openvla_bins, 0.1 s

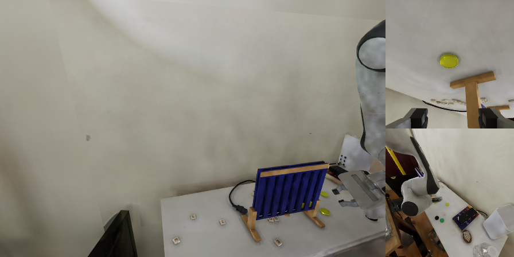R 567 265 600, -69 52 50, -37 34 -87, 49. Camera 531, 0 -95 -31

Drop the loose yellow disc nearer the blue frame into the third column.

128 137 133 129 129 129 164
